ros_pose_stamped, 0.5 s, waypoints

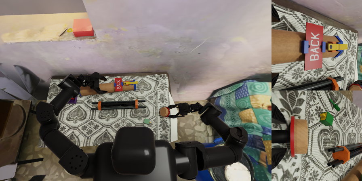R 303 -271 18, -2 82 -57, 100 3 0, 50. L 523 196 77, 5 -71 -70, -100 -7 0, 94. Camera 72 -13 1153, 35 -1 -94, -4 -100 -1
right_pose: {position: {x: 0.3027, y: -0.2708, z: 0.0178}, orientation: {x: -0.619, y: -0.635, z: -0.323, w: 0.330}}
right_gripper: {position: 0.0498}
left_pose: {position: {x: 0.5229, y: 0.1960, z: 0.0770}, orientation: {x: 0.676, y: -0.628, z: 0.281, w: 0.263}}
left_gripper: {position: 0.0944}

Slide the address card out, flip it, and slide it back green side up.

right_pose: {position: {x: 0.3031, y: -0.2701, z: 0.0181}, orientation: {x: -0.619, y: -0.635, z: -0.323, w: 0.331}}
left_pose: {position: {x: 0.5264, y: 0.1555, z: 0.0380}, orientation: {x: 0.676, y: -0.628, z: 0.281, w: 0.263}}
left_gripper: {position: 0.0942}
